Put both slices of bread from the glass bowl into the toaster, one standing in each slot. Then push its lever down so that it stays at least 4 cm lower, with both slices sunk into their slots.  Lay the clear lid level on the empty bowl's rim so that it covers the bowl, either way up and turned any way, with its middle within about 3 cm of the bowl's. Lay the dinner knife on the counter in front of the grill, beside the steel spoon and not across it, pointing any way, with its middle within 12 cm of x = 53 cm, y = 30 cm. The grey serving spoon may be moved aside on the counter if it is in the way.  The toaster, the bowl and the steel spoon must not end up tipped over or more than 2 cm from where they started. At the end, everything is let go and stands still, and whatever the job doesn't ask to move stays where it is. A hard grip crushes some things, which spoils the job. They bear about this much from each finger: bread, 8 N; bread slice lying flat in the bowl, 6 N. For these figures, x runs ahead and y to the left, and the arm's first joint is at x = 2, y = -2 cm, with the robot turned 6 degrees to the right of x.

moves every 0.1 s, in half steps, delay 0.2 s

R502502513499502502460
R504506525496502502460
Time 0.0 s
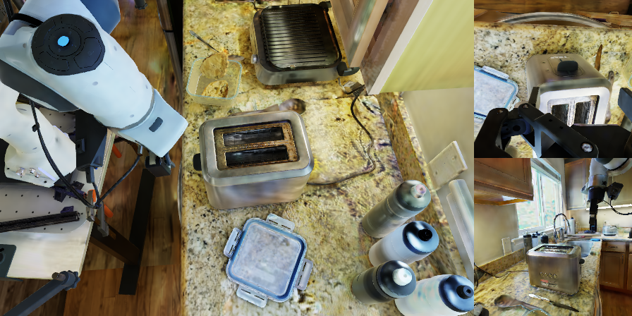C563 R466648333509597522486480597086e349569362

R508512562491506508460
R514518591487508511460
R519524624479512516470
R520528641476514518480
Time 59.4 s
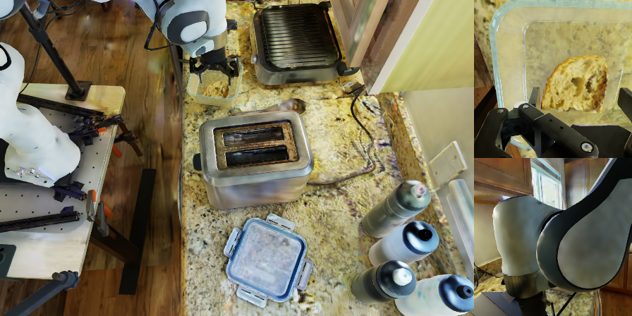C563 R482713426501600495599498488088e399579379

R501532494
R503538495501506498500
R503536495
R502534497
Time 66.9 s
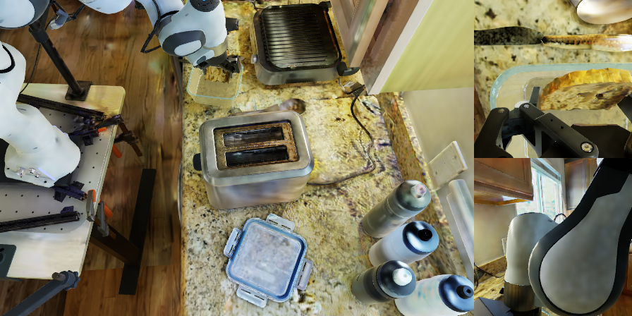C563 R484718441504598521599500483086e404582379

R501494505
R501496503
hold
hold
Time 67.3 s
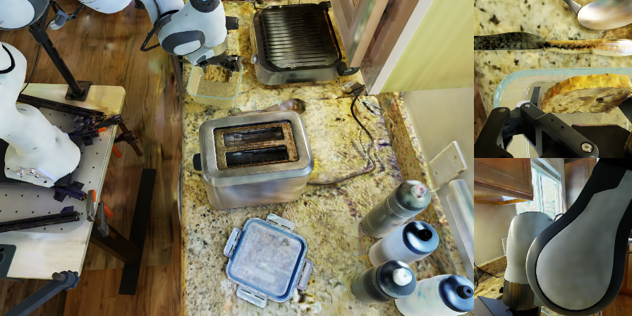C563 R484717442504597523599500483085e404582378

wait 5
R500498493496500500500
R498498487492500502500
R496496470484498504500
R493494452474496506500
R491492439466496506500
R490490434465498505500
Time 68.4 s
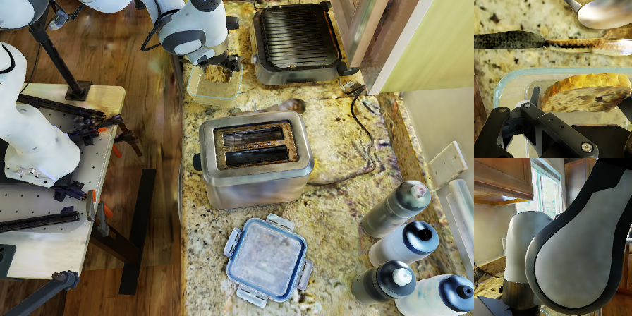C563 R484717440502598520599501485085e404582379

R490492441468500503500
R492496447474502501500
R493504459481502501460
R493508468484502500460
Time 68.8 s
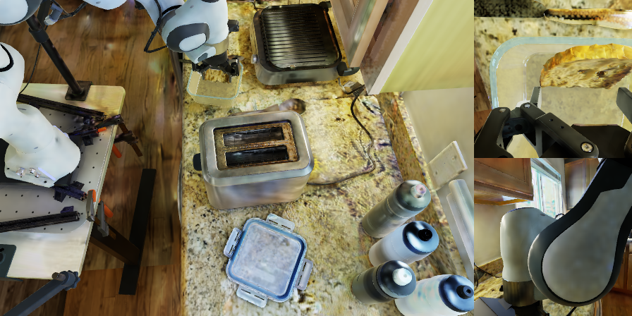C563 R483717432500600506599501487084e403581380

R494512478488502500460
R494516487490502501468
R494516499490502501478
R496516507490502501488
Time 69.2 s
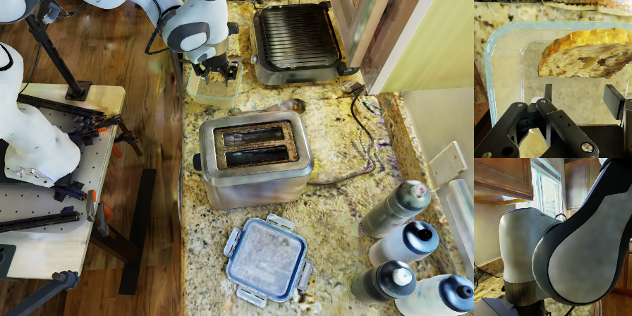C563 R483718431500600504599500487052e402581380

R500514516493502500500
R505512524493504500500
R509510524493504500500
R510510522493502500500
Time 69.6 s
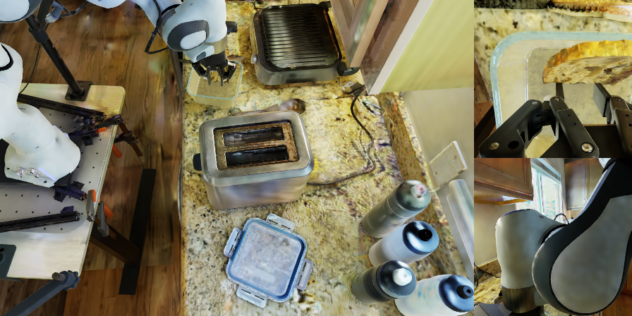C563 R482718434500600504599500487039e403581381

R510510515492502502500
R508510509492502502500
R507510500492502502500
R507512495493502500500
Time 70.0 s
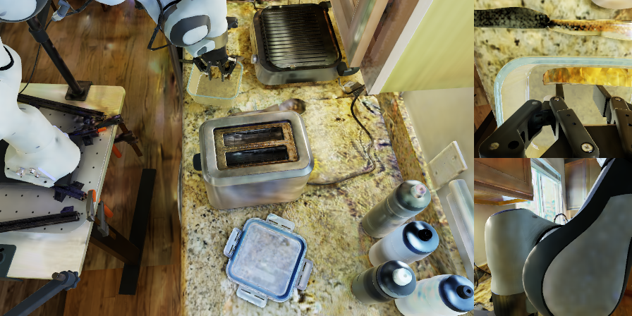C563 R482718438500600504599500487039e404582382

R505510491493502500500
R505510491493502500500
R505504491493502500500
R503498490493502500500
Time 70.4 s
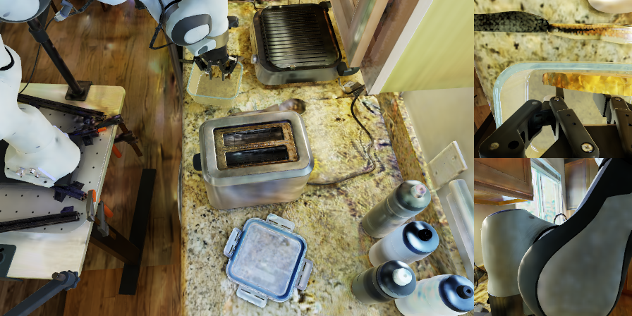C563 R483719438500600503599500487039e405583383

R502478489496498502500
R498460487496492502500
R498434487499478506500
R494414490501464510500
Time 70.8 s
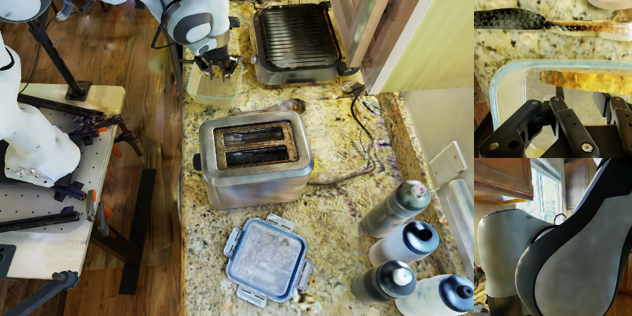C563 R483718437500600501599501487039e404582383

R492404498502442517500
R492404507504426521500
R494418518506412526500
R497434526508402530500
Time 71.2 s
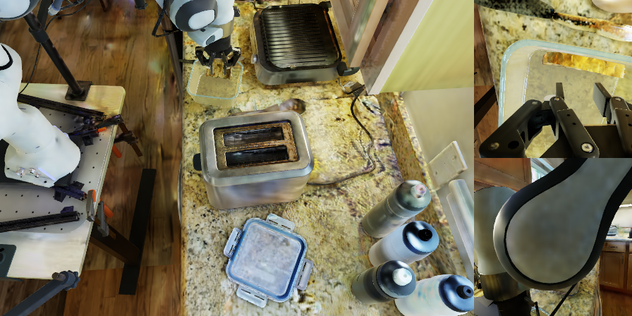C563 R484706436494600499599507512039e402581382

R504452533508398535494
R515466539510394536494
R527482541510394536500
R538492543508392535500
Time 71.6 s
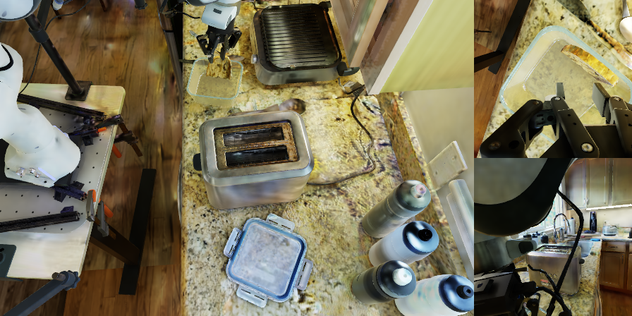C563 R483695440479598492574521563033e406584383

R541500542506400534500
R540502544505408531500
R535504536507430525500
R530502529505448519500
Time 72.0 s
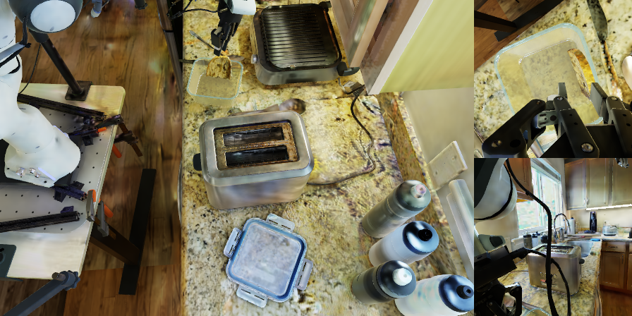C563 R486693444472594482536528589033e414591386

R522500517505468512500
R515498511503482506500
R509496508502490504500
R504496505501492503500
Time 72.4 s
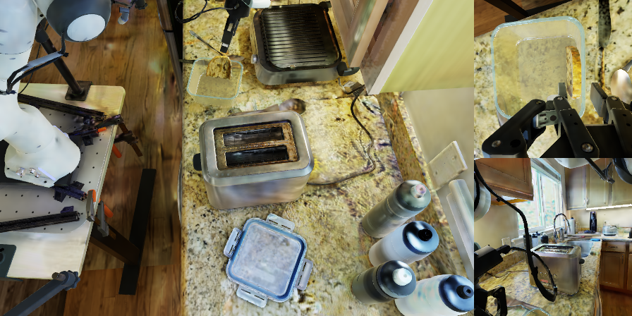C563 R489694447469593478516528595033e420599390

R502496504501494503500
R502498504
hold
hold
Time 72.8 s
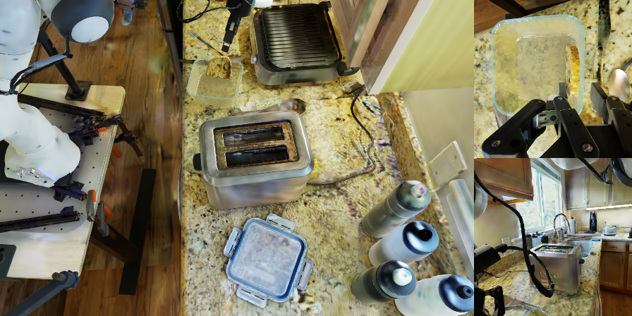C563 R490694447469592477514528595033e421600390

hold
hold
hold
hold
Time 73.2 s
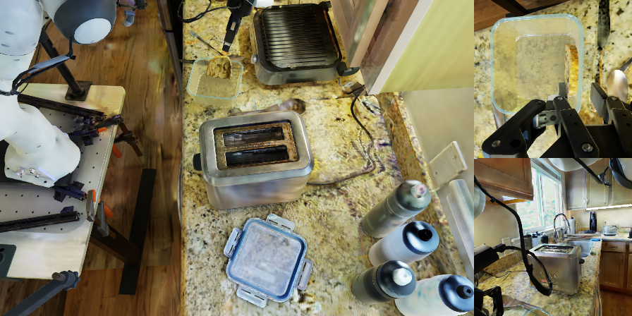C563 R490694448469592477513528595033e422601391

hold
R497504498
R494508494500500496500
R489520491500500493500
R484532488499500490500
R479540484500502488500
R475542479498502487500
R477534475499504490500
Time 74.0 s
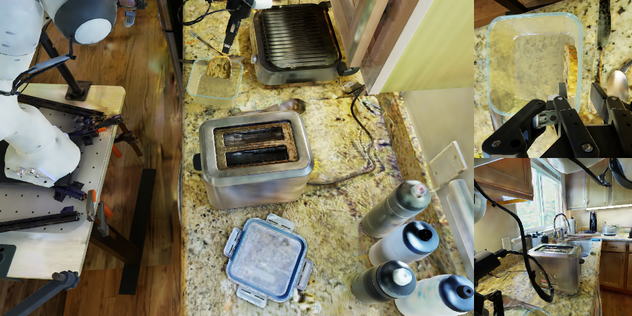C563 R489699448470593477511527595033e421600390

R480528475499504490500
R483518477500504493500
R487512479500504493500
R490506481500506493500
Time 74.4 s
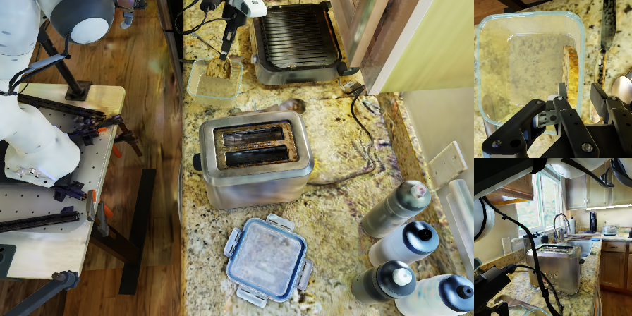C563 R487704447471593476511528595033e421599389

R493502484500506493500
R495498485500506493474
R495498488500504493474
R495498488500504493478
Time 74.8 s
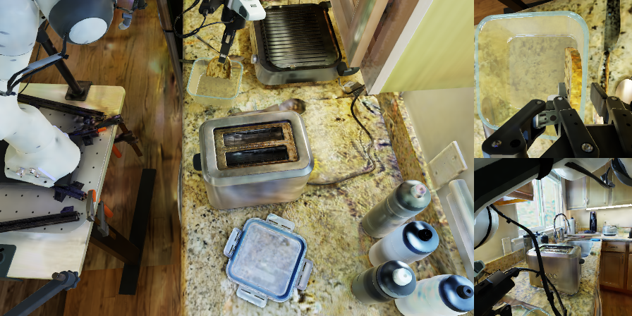C563 R487705446471593476512528595030e421599389

R495498488500504493488
R492498486499504495500
R491500488
R491502492
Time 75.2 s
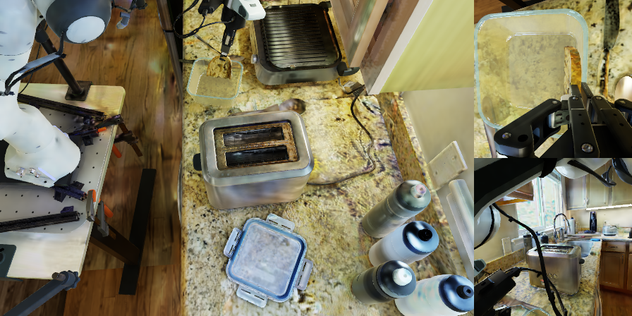C563 R487704445474594477514527595007e420598388

R493504496
R496504500
R498504503
R500502504
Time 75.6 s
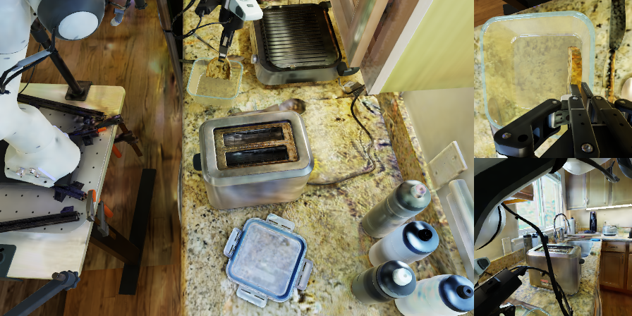C563 R486704444475594476514528595007e418596388

R501502505
R501502505
R501500505
R501502505
R501500505
R501500505
R502500504
R502500504
R502502504
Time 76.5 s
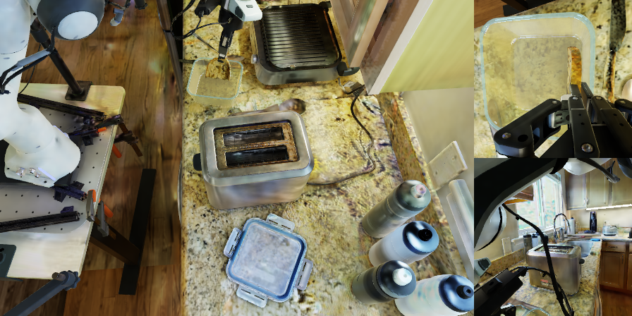C563 R486704444474594476514528595007e418596388

hold
hold
hold
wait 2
R500492500
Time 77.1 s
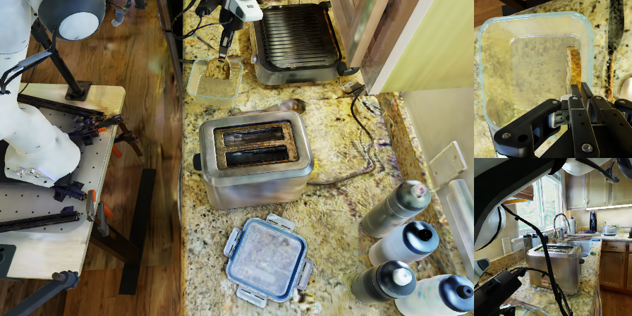C563 R486704444474594477515527595007e419596388

R500484500
R503458495501498498500
R505434491501496498500
R511398476505492496500
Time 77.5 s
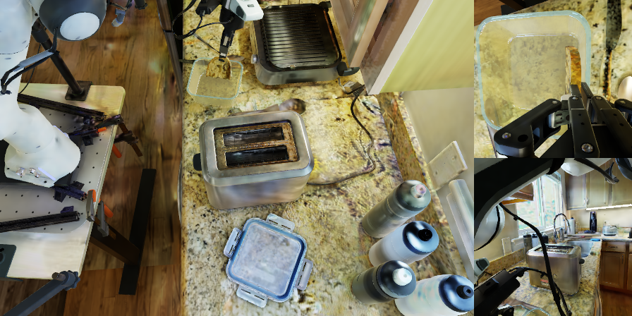C563 R487703445475594478515527595007e418596388

R516368463508488493500
R521354436512484491500
R522352413513482489500
R518366388514480487500
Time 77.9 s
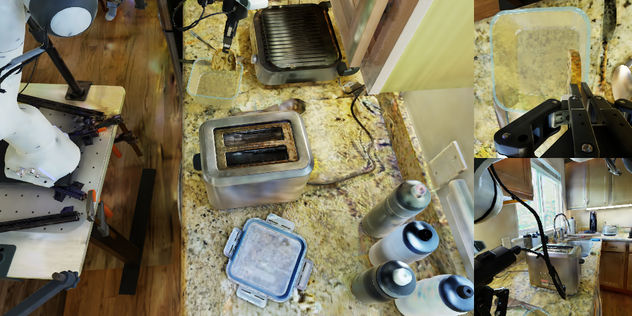C563 R492689443479596481512522597007e414591386

R511384373512480486500
R506402361512478486500
R507414356512478486500
R509422353513478485500
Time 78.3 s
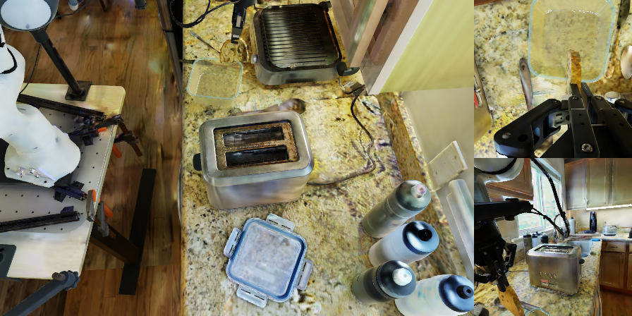C563 R499669428486598488504513599007e405582379

R510428351513480485500
R509438348512482484500
R509444348512482484500
R510456346508484486500
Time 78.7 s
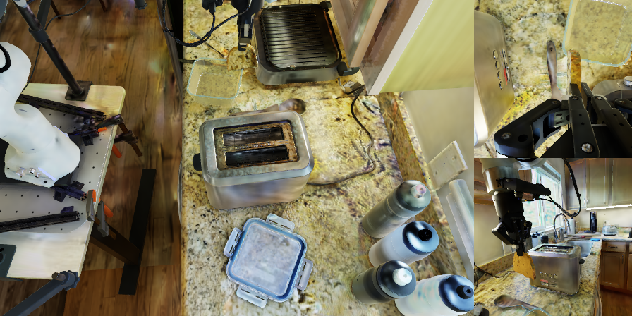C563 R504655404493600497494503600007e394576373

R509466344506488490500
R511480340502492492500
R512490339501494494500
R515500338
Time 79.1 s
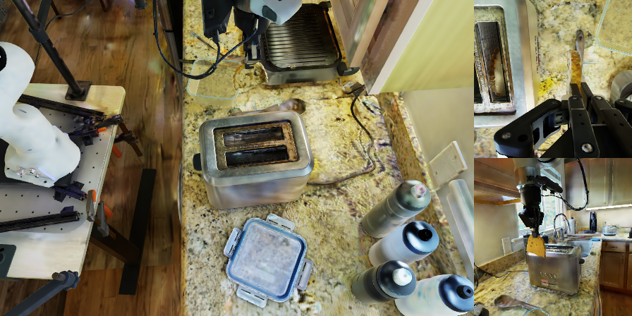C563 R507649383498600500490499599007e390574369

R519506338
R522508353
R526512367
R525512401
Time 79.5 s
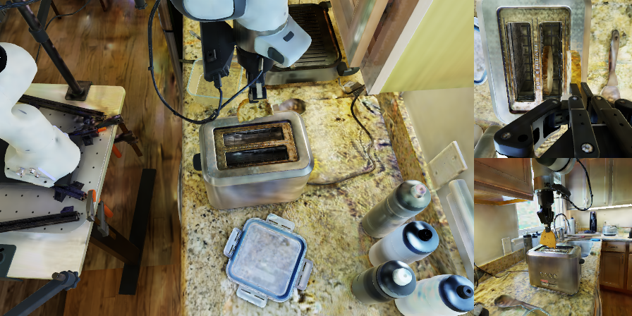C563 R510649355499600501489499599007e391574364

R521512427
R517508459
R510504478
R506500490
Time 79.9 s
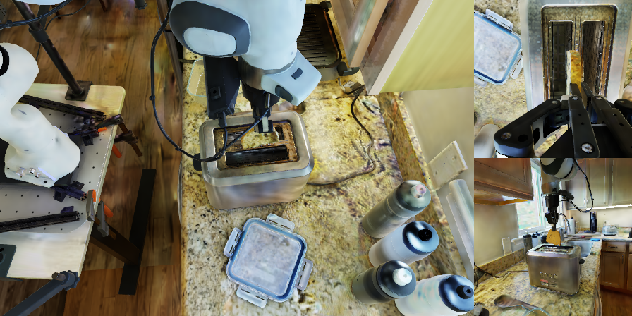C563 R512651345499600501489499599007e393576362

R503500490
R502500492
R501502491
R501502491
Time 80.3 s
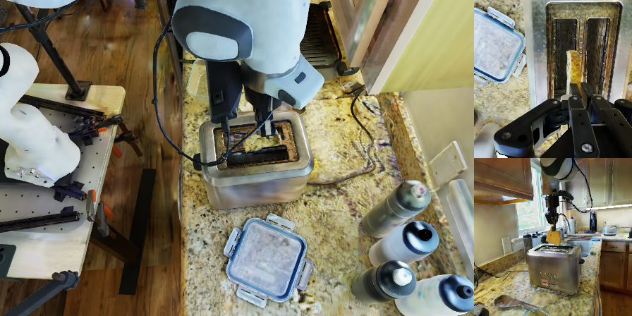C563 R512651344499600501489498599007e394576361

R501502491
R501502494
R502502497
hold
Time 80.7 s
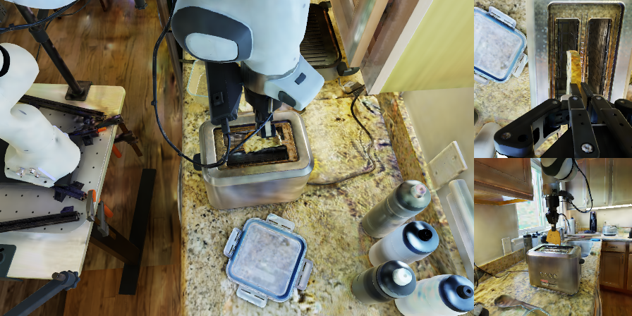C563 R512651343500600501488499599007e394576361

hold
hold
hold
hold
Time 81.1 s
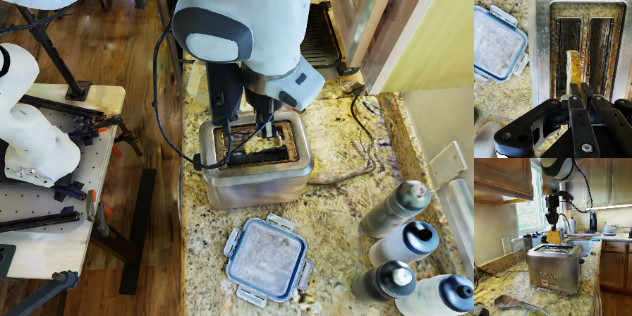C563 R513651343500600501487499599007e394576361

hold
R499504502
R499508502497502501500
R499522502
R499534502
R497552501497502501500
R496566502
R495574504
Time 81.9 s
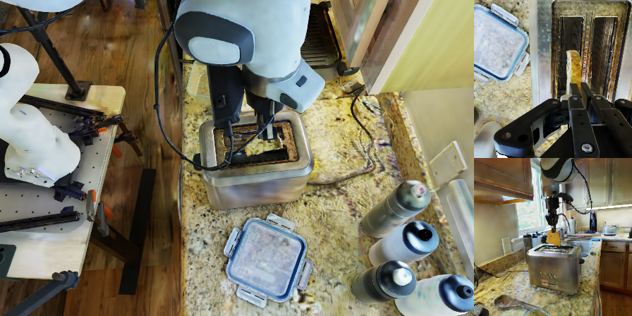C563 R513655343500600500487500599007e395577360

R494578503
R493574505
R493568505
R493554505
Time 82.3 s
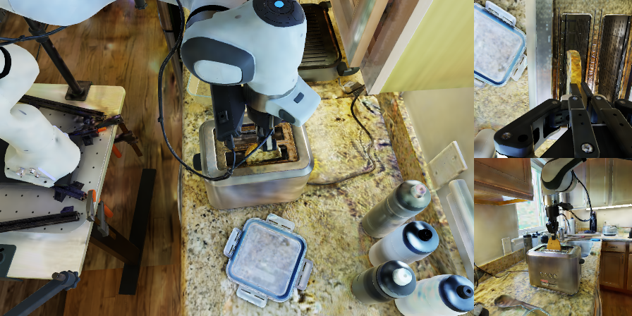C563 R514667343499600499486500599007e397577360

R492542502
R492526502
R494516503
R495508501
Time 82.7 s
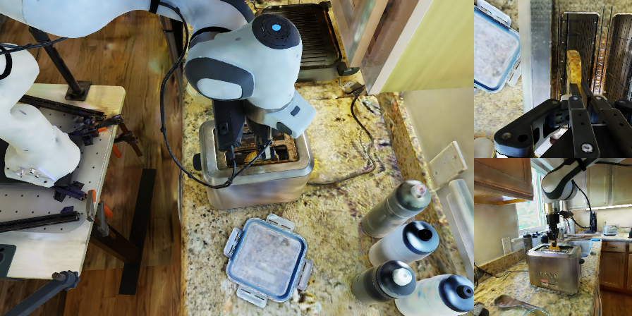C563 R513673343499600500486500599007e398578359

R495504501
R495502501497504501508
R495502501497504501508
R494502503498504499506
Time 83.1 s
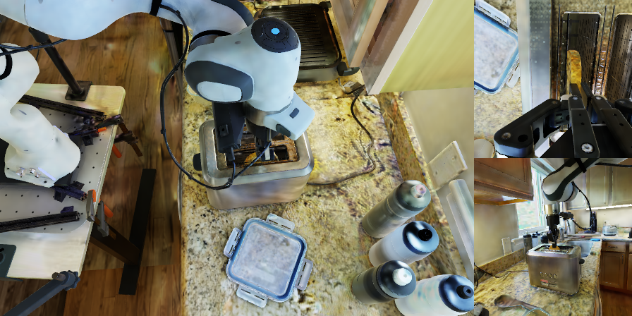C563 R513674343499600499486501599010e398578359

R494502503
R493502500
R492498498
R494496499
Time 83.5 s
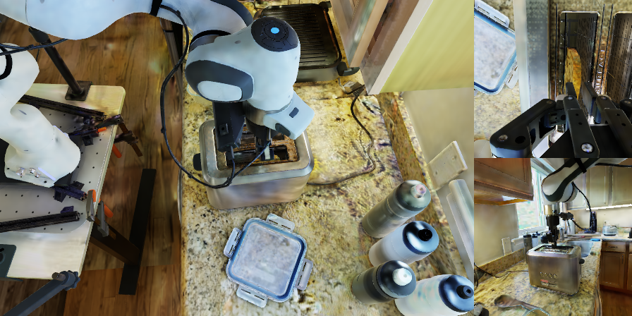C563 R513675344500600499488501599016e398578359

R494494499
R496494500
R497496501
hold
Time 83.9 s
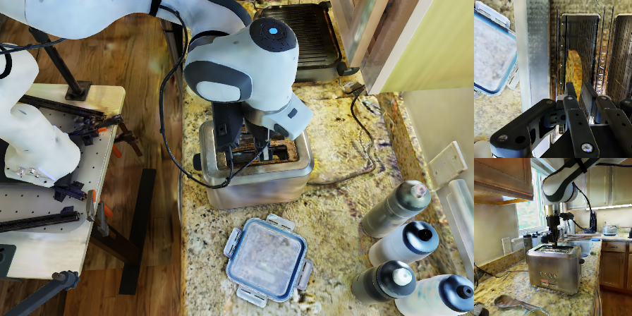C563 R513674343500600498488502599016e397578360

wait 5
R502492501
R502484501
R486468501500500496500
R469454501502500492500
R429452503504498481484
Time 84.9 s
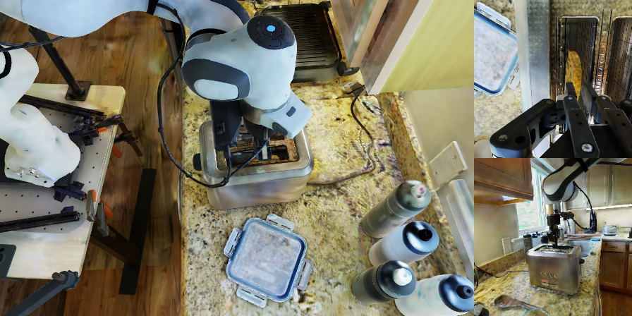C563 R512672343501600498488502599016e394576361

R391458504506498473484
R347472502507496465488
R314484502507498460500
R303496502504498456500
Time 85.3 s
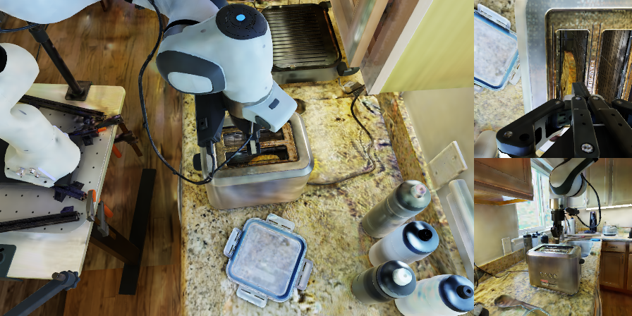C563 R504667344512599501489500599000e381572366

R305502503503498455500
R338518508501498462500
R373532512500496468500
R431552516499496478500
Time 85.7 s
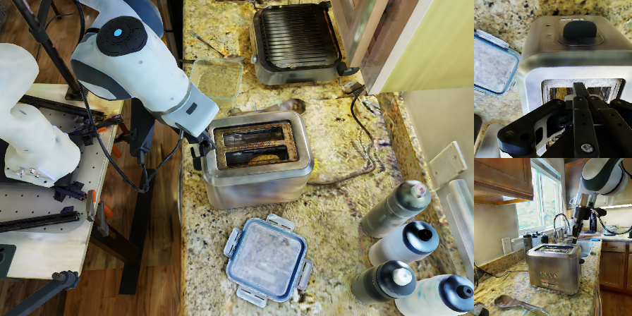C563 R480667343532594505490498599000e355569375

R476568514499496486500
R509576512500494493500
R527582506
R530584501
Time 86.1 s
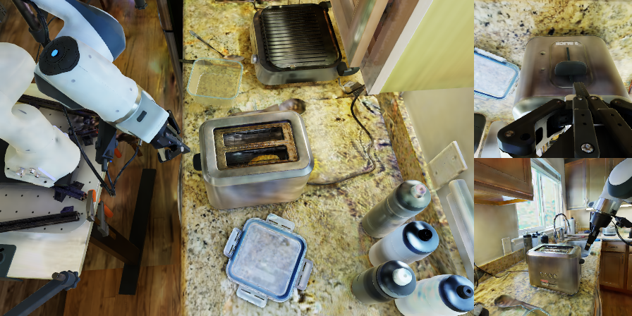C563 R470677345542591505490500599000e344570376

R529584498
R524582498
R523578497
R520570498
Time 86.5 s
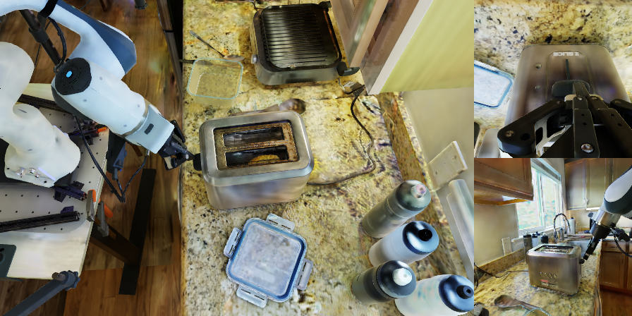C563 R472687345542590505489499599000e352569372

R517566498
R515552497
R514540496
R507514488
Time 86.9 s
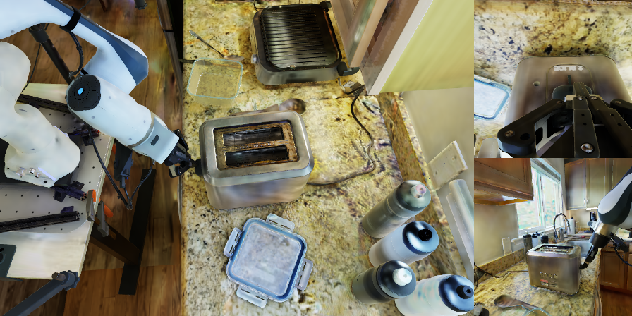C563 R472696345542590506489499599000e360568369

R502494480
R497470457499498506540
R491456435497498512540
R494446402498500524540
